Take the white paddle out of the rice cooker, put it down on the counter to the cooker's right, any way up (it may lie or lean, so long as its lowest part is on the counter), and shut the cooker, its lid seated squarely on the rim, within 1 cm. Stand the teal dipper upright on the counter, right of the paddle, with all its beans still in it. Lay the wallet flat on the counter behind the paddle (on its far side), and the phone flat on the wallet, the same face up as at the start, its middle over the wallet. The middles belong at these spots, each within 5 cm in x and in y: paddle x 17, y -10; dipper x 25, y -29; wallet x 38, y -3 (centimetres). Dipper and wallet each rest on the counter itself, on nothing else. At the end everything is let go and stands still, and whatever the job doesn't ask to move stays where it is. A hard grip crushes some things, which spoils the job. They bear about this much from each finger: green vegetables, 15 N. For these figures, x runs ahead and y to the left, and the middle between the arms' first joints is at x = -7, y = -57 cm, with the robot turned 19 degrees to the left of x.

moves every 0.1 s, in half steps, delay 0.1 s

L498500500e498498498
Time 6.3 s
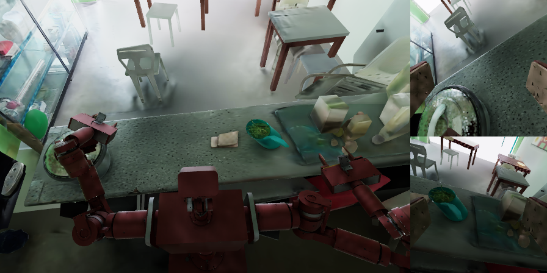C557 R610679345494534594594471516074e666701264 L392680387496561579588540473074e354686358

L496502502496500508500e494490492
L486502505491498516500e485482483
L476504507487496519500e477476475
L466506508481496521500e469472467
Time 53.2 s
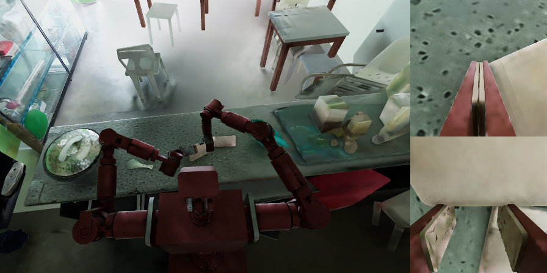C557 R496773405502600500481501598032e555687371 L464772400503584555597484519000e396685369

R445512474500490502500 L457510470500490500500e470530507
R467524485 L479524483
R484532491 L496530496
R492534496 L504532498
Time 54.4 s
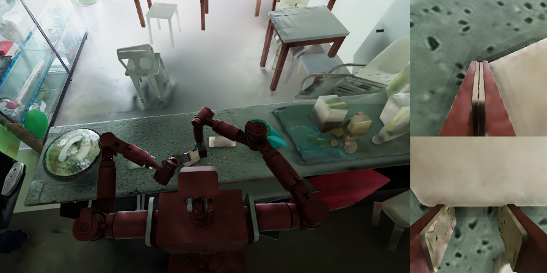C557 R487781402502600500475500597032e550701371 L456780395499584555596485525000e391696371

R494498498 L504500500
R510498502498498502532 L492500496
R526500507498500502532 L478498491
R520474507500500502512 L480482493
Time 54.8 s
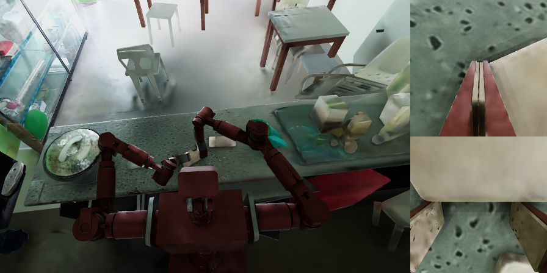C557 R488781402501600499475501597058e551700372 L455780394501584555596483524000e390696371

R516446507 L482466495e472500497
R541444516500506494500 L507452512498504500500e480494497
R571452527501512488500 L531446527494508498500
R602474541503516482500 L562466555490514498500
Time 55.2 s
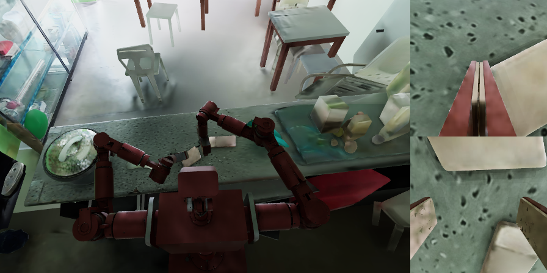C557 R494772404502600499477501597064e557695374 L455772395502584553596483522000e386695371

R624492548503518480500e559496519 L583492572486520497500
R632498550503520478500e561502519 L589500576484522497500
R630500550503520478500 L591500576484522497500
R626500548501518480500 L585502572486520497500
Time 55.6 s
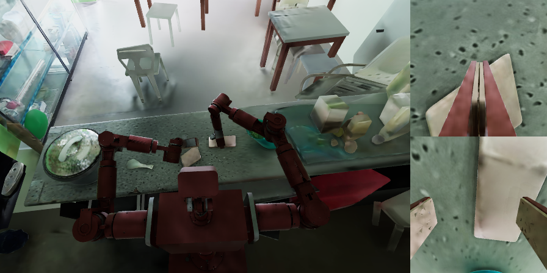C557 R520770414517598500491502600064e567693377 L472769411511589544598484508000e394693371

R622500545501518482500 L579502566486518497500
R591500534503514486500 L560502547490514498500
R561500523502510490500 L541502528492508498500
R528500509500504494500 L519502513
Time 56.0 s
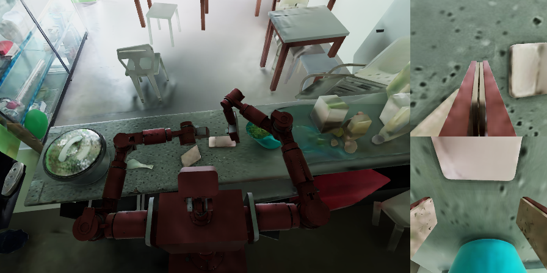C557 R542770422529596499502500600064e575693378 L486769423517592535598483497000e407696371

R508500502 L506500502
hold
hold
hold
R502518498500500500476 L506520498
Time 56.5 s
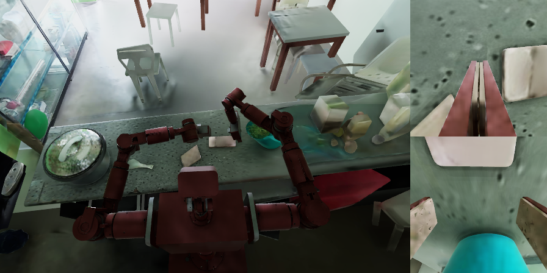C557 R544770423531595499504500600064e576693378 L488769424518592534598482496000e410698371

R504538498500498502476 L512540497
R504540498500498502492 L510542496
R504534498 L506536498
R502530500 L502532498
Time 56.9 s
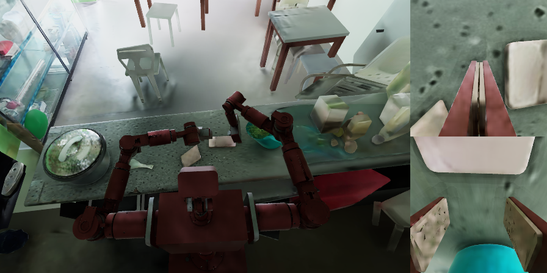C557 R545776422530595498502501600043e577696379 L489776423518593533598482496000e411701371

R502528500 L502530498
R500516500 L500518500
R500506500 L500506500
hold
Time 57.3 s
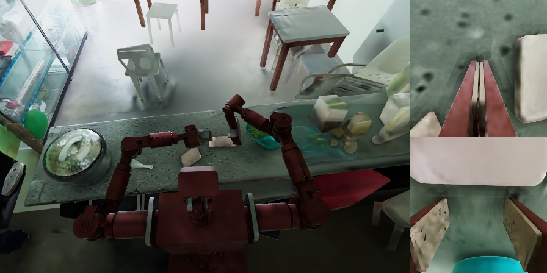C557 R545781422530595498502501600043e578698380 L490781423518593533598482496000e412704371

hold
R492500500499500512500 L508500500
R486502501501502524500 L518498501
R482502503502502534500 L522498501
R478502503502500540500 L522500501
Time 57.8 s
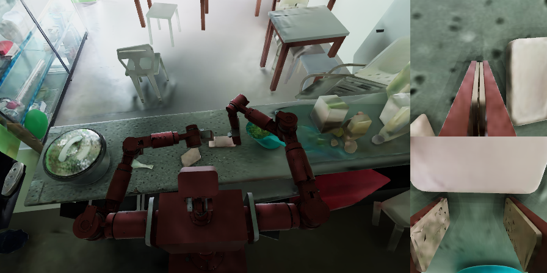C557 R543781422519598499502501600042e584698380 L492780424518592534598482497000e414704370

R484500503501502528500 L512500499
R486500501499502516500
R482502499500500508500
R482502499
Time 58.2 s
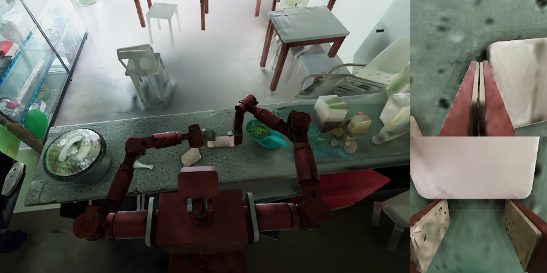C557 R540781423501600499503501600042e594699380 L494781424518593534598483497000e416704370

R488502499
R494502498
R496500500
R496498500
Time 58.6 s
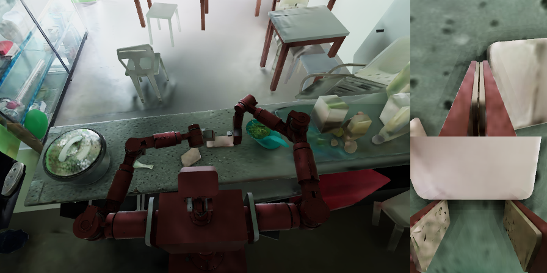C557 R539782423501600499504501600042e593700380 L493781424517593534599484496000e416704370

R496500500
R496500500
R496500498
R496500500
R496498500
R496500498
R494484500 L502484500
R494466500 L504466500
R494458500 L502458498
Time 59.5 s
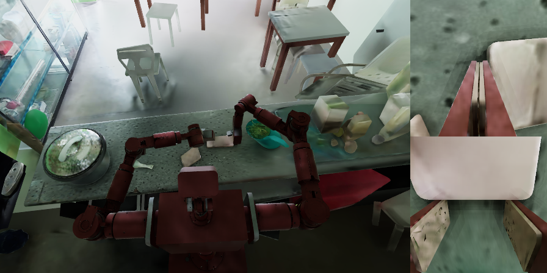C557 R539780423502600499503501600042e593699380 L493779424516593533599484497000e416703370

R492456500 L500456498500498500500
R470466493500490500500 L481468481500490500500
R451478486500484500500 L460478462500484500500
R431490479500478502500 L442488449500480500500
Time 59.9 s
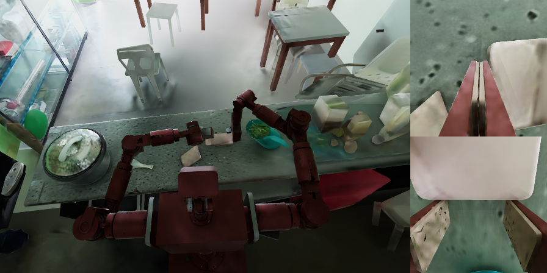C557 R535772422502600499499501600042e590695380 L489772421514593534599484502000e413698370

R421496476500474502500 L432494443502476498500
R417498474500474502500 L429496439502474498500
R413498474500476502500 L429496441500474500500
R413498474500476500500 L431496441500476500500
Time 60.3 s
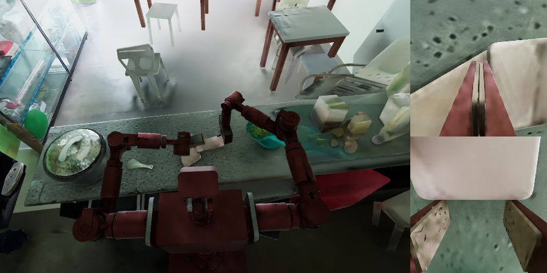C557 R520771418502600500479501598042e578695379 L475771408508593536597484521000e400693371

R413500472500474500500 L433496441502476500500
R411500472500474502500 L435496441502474500500
R411498472500474502500 L435498441500474498500
R423500475500478500500 L444500451500478498500
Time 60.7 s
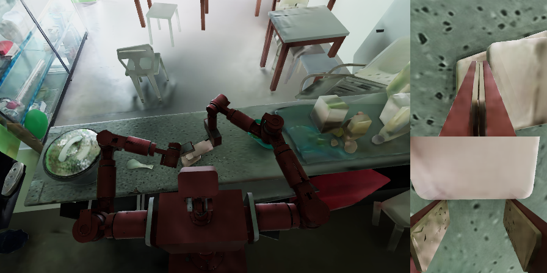C557 R502771413502600500460501592042e562696376 L461771394500593537591484539000e391690370

R433504475498482500500 L454502460502482500500
R457516484498490502500 L473514475502490500500
R476526489 L488524491500496500500
R490518496 L498516498
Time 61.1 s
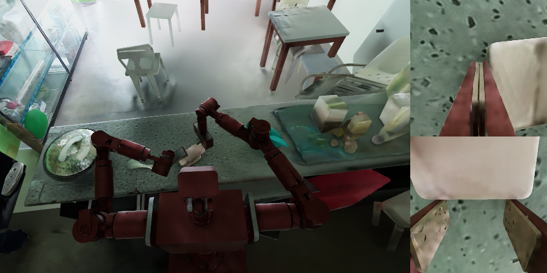C557 R492773410502600500450501587042e550698371 L452773387496593537586484548000e386690370

R496504498 Le498512502
R496500498 Le498510502
R496500498
R496500498
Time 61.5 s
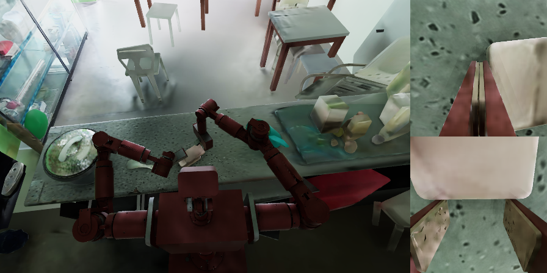C557 R491775410502600500450501587042e549699371 L452775386496593537586485549000e386692370

R496500498
R496500498
R496500498
R496508498 L502506502
R496518498 L502516502
R498512498 L500512500
R500504498 L498504498
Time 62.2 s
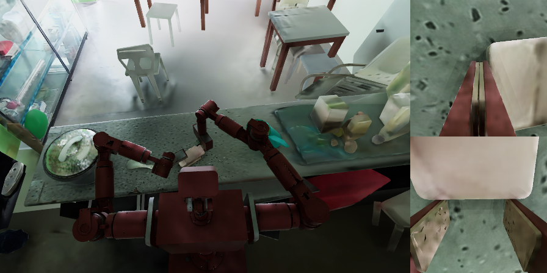C557 R491777410502600500450501587042e550700371 L452777386496593537586485549000e386694370

R506502504 L494502496e488522501
R510502508 L490502492e484528503
R514498509 L486498489
R518492511 L482492489
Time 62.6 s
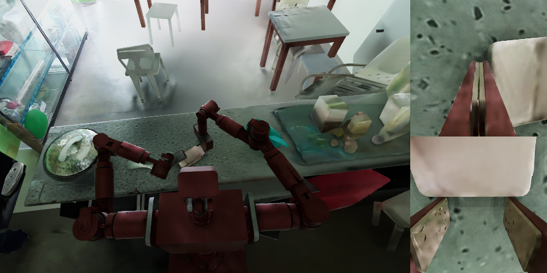C557 R492777410501600499450501587042e551700372 L451776386497593537586483548000e384696371

R514468511 L484466491
R510444508e506482500 L490444494
R504462504e504492500 L496464498e492494498
R502490502 L498490500e496512502
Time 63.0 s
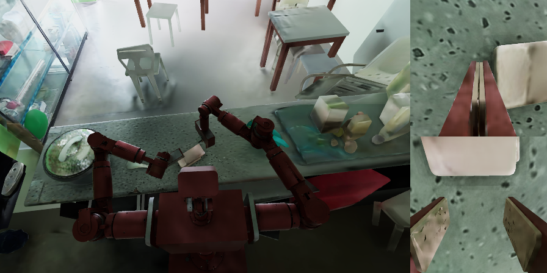C557 R494770412500600499451501587042e552698372 L449769384497593538586483549000e382693370

hold
hold
hold
R510476498500500500520 L500500500500500500540
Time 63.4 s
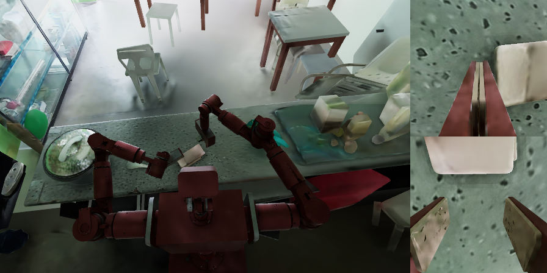C557 R494769412500600499451501587042e553697372 L449769383497593537586483549000e381695370

R518452499500500500520 L500500500500500500540
R536422502500504502506 L522500499494498500540
R552402498500508502500 L544500496488496499530e542512508
R576408499500522506500 L574500491478494499515e572512509
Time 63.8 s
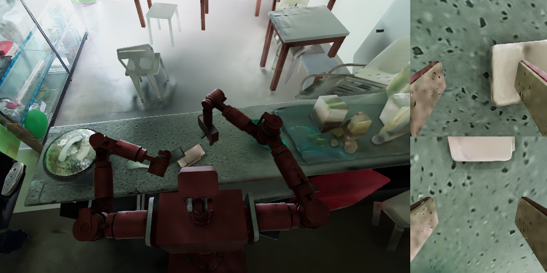C557 R499758411500600499452501588062e561692374 L451769384497594535585484550061e385695370

R592422500497536512500 L597502490470492501500
R604440501495544516500 L601504490472492501500
R604448499495546516500 L595506488474494499500
R582462502497536512500 L566518491480496499500
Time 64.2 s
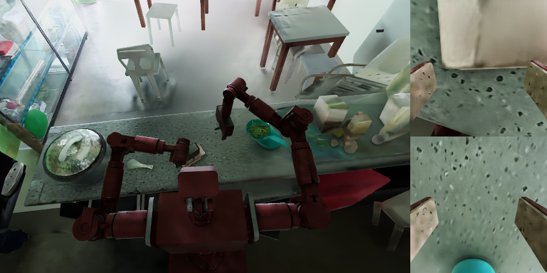C557 R519743410491600498478500597062e584684377 L470769383495599516582495557069e402696371

R556474500500524510500 L540528494488496499500
R526488499500512504500 L524534497494498500500
R508496502 L512538497
L504538498
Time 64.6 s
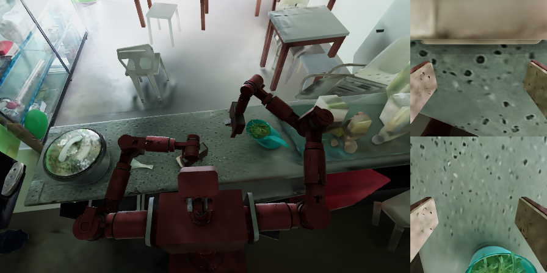C557 R529738410485599499493500600062e598683376 L478775382496600508581499559069e411700371

L502536500
L502520498
L500506498e502494500
hold
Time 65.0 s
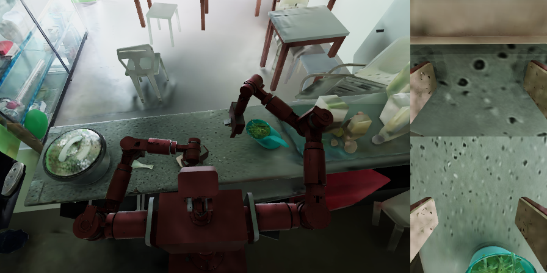C557 R528738410485599499493500600062e598683376 L479780381496600507581499558069e411704371

hold
hold
hold
R526498499500508504500 L493500512498498500500
R550496498502516506500 L485500523496496500500
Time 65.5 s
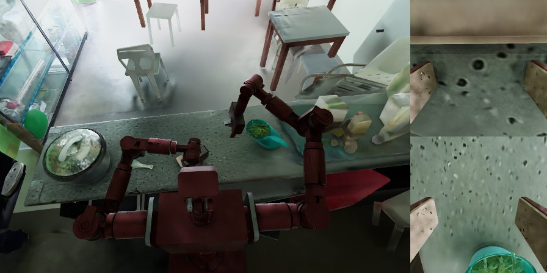C557 R529738410485599499494500600062e600683375 L479780382496600507581499558069e411703371

R572494499502524508500 L480500537498480500500
R584492498504528510500 L480500549500466502500
R588494500504530510500 L474500555500458502500
R588494500502528510500 L470500555500456500500
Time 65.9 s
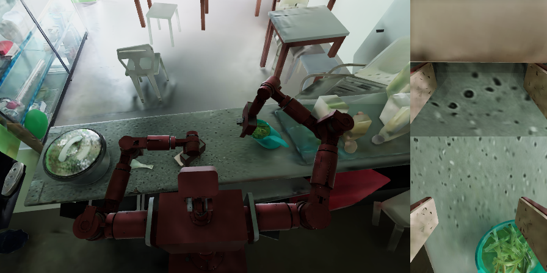C557 R544737410479598504512499599062e618683371 L475780390494600505570500572070e410703371

R588492498502528510500 L464500552500456500500
R586492498504530510500e587494442 L460500550500456500500
R586492498504530510500e581494438 L448500542500472500500
R588490498504528510500 L436500535500488500500
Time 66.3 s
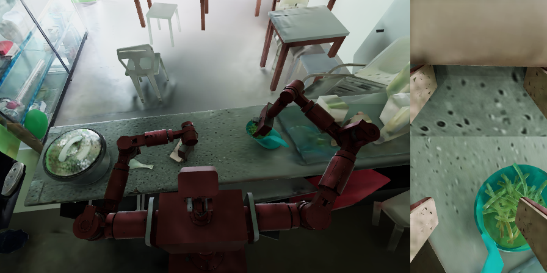C557 R562735409473596511533499594062e636684360 L467780401493600503544500590070e406703372

R588492498504528510500 L430500533
R586494500502530510500 L430500533
R570494499502524508500 L430500533
R554494498502518506500 L431500531
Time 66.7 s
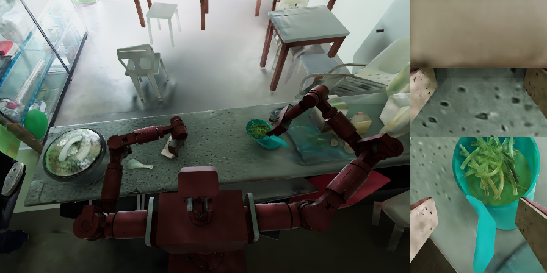C557 R580734409470593518552500586062e650685348 L453780408493600503541500591070e396704372

R528498499502510504500 L429502531e452492496
R508500500 L429502531e454492496
L431500531
L431498531
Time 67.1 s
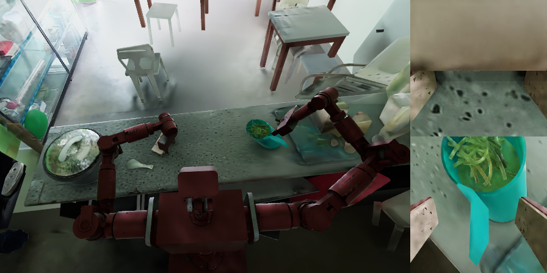C557 R585733409469593521557500582062e654687344 L438781414493600502541501591070e386703371

L431500531
L431500531
L430500533
L431500531
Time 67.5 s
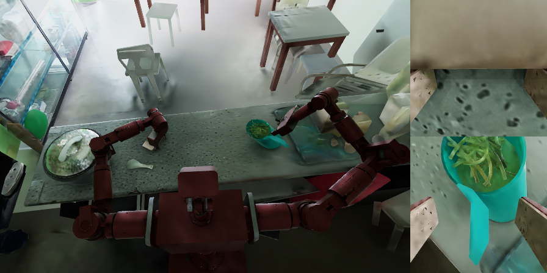C557 R585733409469593521557500582062e654687344 L424780421493600503541500591070e377704370

L431500531
L431500531
L439500527
L447500524
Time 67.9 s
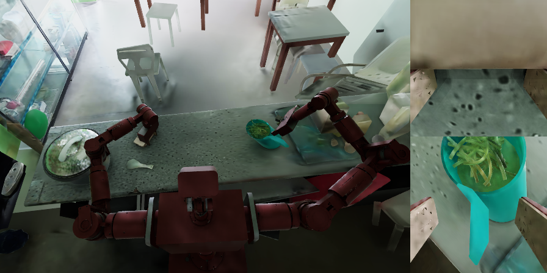C557 R585733409469593521557500582062e654687344 L409780427493600503541500591070e372704369

L482488507
L514474495
L508448498504500510500
L490426506509500518500
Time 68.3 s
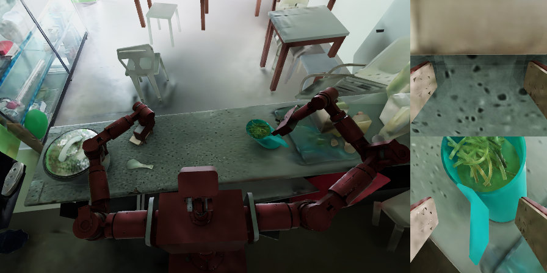C557 R585733409469593521557500582062e654687344 L405777429491600503541501591070e371702368

L481414511511500523500
L477412511511500523500
L484432509507500518500
L488452507505500512500
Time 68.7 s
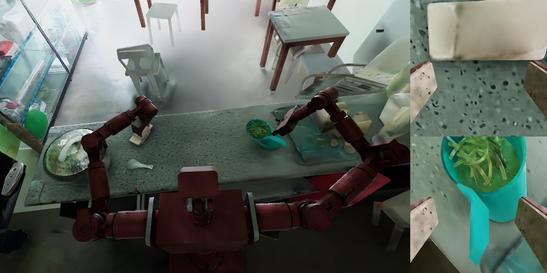C557 R585733409469593521557500582062e654687344 L402760430476597510541501591070e375693368

L496476504504500506500
L500494500
hold
hold
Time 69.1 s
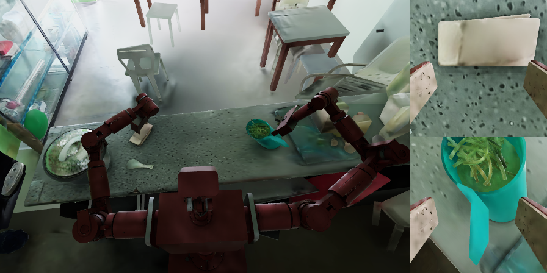C557 R585733409469593521557500582062e654687344 L401756431472595511541501591070e377690368

hold
R506526494
R512552491
R516570493498498498500
R514578493
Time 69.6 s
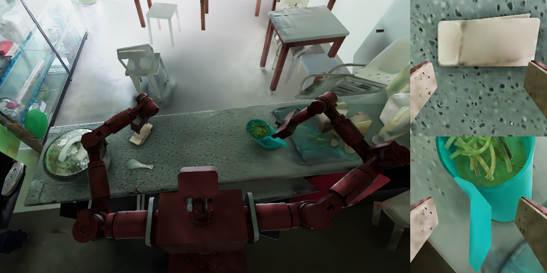C557 R586740408468593521557501582062e656689342 L401756431472595511540501591070e377690368

R504566496
R498550502
R494542506
R492540506
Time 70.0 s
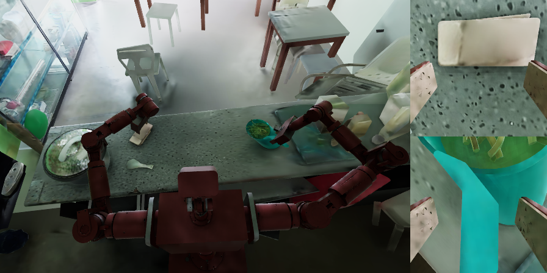C557 R587752408469593521556501583062e657693341 L401756431472595511540501591070e377690368

R494522504
R498506500
hold
hold
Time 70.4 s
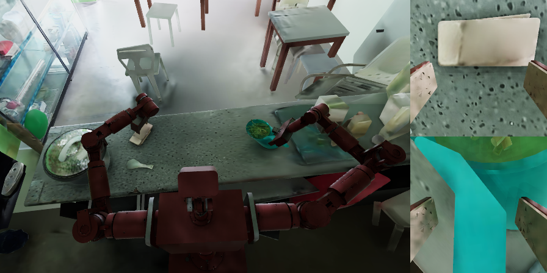C557 R586757408469593520556501583062e657695342 L401756431472595511540501591070e377690368

R500500500500500500460
R500500500500500500460
R500500500500500500462
R500500500500500500470
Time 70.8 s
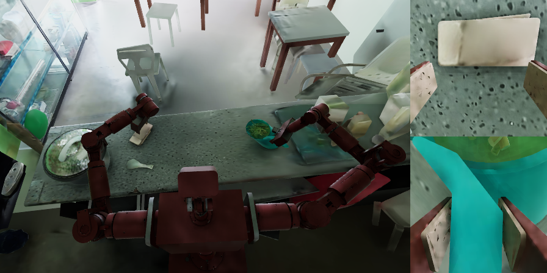C557 R586757408469593520556501583031e657695342 L401756431472595511540501591070e377690368

R500500500500500500470
R500500500500500500470
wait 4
R498476500502500502490
R498454500
R476446495504496504490
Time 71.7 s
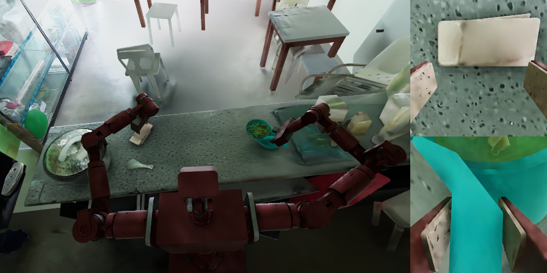C557 R586754408469593520556501583031e657694342 L401756431472595511540501591070e377690368

R456448490504492504490
R421468480502486502490
R393488473500484500490
R381498469500482500490
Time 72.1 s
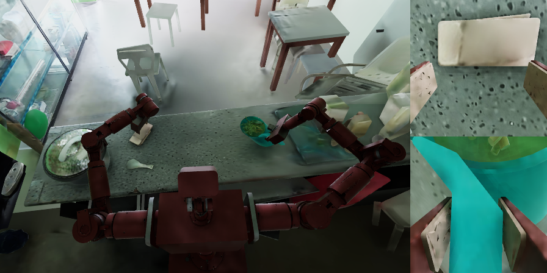C557 R574746405466592519551501586031e653690346 L401756431472595511540501591070e377690368

R383498471502480500490
R383498471502480500490e434468553
R381498471500480500490e426466553
R381498469500480500490
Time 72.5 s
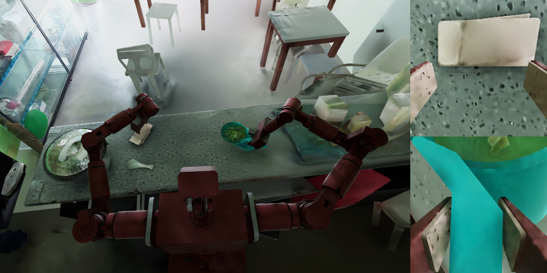C557 R549746398463592515539501592031e640686358 L401756431472595511540501591070e377690368

R381500469500482500490
R381500471500482500490
R381500471500480500490
R381500469500480500490
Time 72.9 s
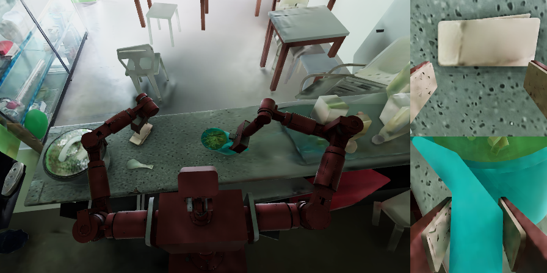C557 R525746392462592510526501596031e621682369 L401756431472595511540501591070e377690368

R381500471500482500490e395486529
R381502471500482500490e391486521
R381502469500480500490
R381502471500480500490
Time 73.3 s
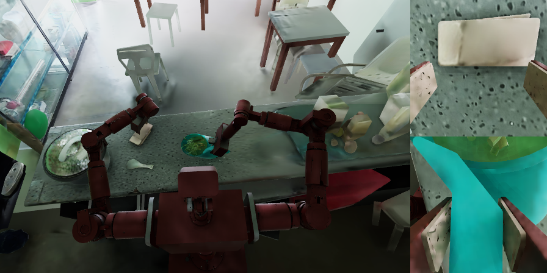C557 R500746387461592505513501599031e599681375 L401756431472595511540501591070e377690368

R381502471500482500490
R381502469500482500490
R381502469500482500490
R403510474500484500490
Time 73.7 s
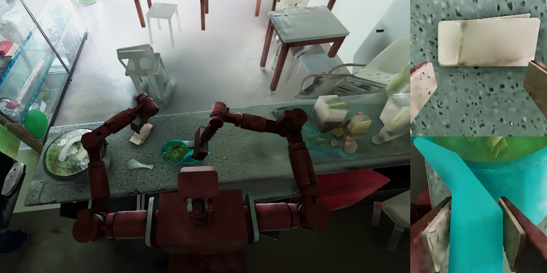C557 R475746381461592499500501600031e576683376 L401756431472595511540501591070e377690368

R425516479500488500490
R458528488
R482536493
R496522498
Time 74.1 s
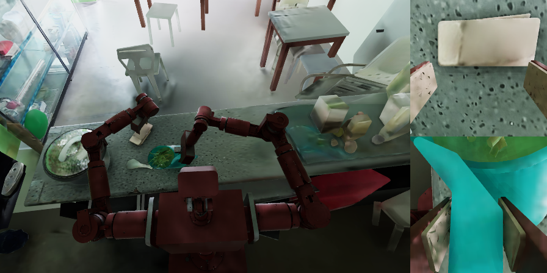C557 R462750377461592497493501600031e561687373 L401756431472595511540501591070e377690368

R500506500
hold
hold
R500508498
R500518498500498498490
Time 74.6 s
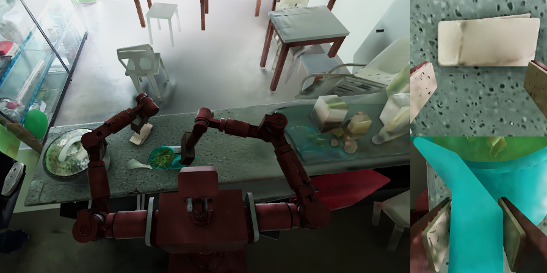C557 R462753378461592497493500600031e561688374 L401756431472595511540501591070e377690368

R500522500500498496490
R498520500500498496490
R498512500
R500504500
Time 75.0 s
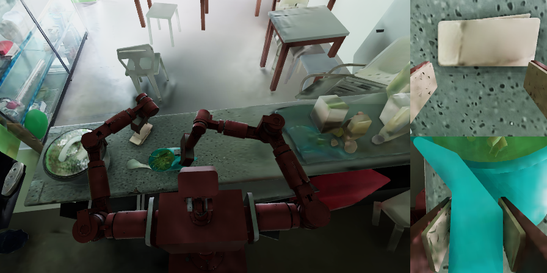C557 R461756377462592496491500600031e560690374 L401756431472595511540501591070e377690368

hold
hold
R502500500500500498536
R502500500500500500536
R500500500500500500524
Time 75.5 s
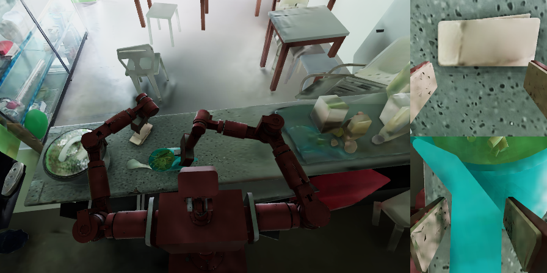C557 R461756377462593496491500600054e559690374 L401756431472595511540501591070e377690368

hold
hold
hold
R508472500
